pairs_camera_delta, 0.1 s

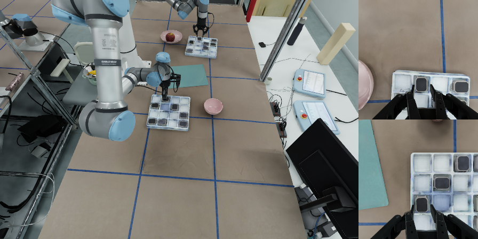R -91 -156 1261, -2 58 82, -7 82 -57, 47. L 185 -746 1681, -1 57 82, 99 10 -5, 47. Camera 995, 2 -57 -82

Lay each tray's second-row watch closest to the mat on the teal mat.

R: position x=-1 y=+4 z=+7 grip=+1 | L: position x=-2 y=+5 z=+7 rotation rx=-0.1 ry=+0.1 rz=+0.2 grip=-1
